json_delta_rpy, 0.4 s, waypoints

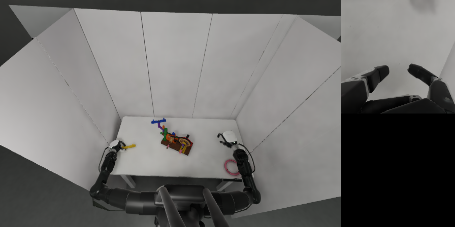R 465 -348 197, 35 20 -91, 86 32 40, 27, tips -8 126 177, -6 175 177, -9 119 109, -35 125 113, -59 129 105. L 473 454 12, 14 -47 -87, 96 28 0, 28, tips 8 124 180, 8 175 179, 12 121 112, 39 124 115, 64 129 106. Camera -107 55 1200, 64 -1 -77, 1 -100 1

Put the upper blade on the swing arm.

{"right": {"position": {"x": 0.0, "y": 0.1, "z": -0.1}, "rotation": {"roll": 0.0, "pitch": 0.1, "yaw": 0.0}, "grip": 0.31, "thumb": {"thumb_x": 0.1, "thumb_y": 0.5, "thumb_z": -0.1}, "index": {"index_x": 0.1, "index_y": -0.3, "index_z": -0.1}, "middle": {"middle_x": 0.0, "middle_y": 0.0, "middle_z": -0.1}, "ring": {"ring_x": 0.0, "ring_y": 0.0, "ring_z": -0.1}}, "left": {"position": {"x": 0.0, "y": -0.9, "z": -3.9}, "rotation": {"roll": 0.0, "pitch": 0.0, "yaw": -0.5}, "grip": 0.18, "thumb": {"thumb_x": -0.3, "thumb_y": 2.0, "thumb_z": -0.6}, "index": {"index_x": -0.3, "index_y": -2.1, "index_z": -0.5}}}
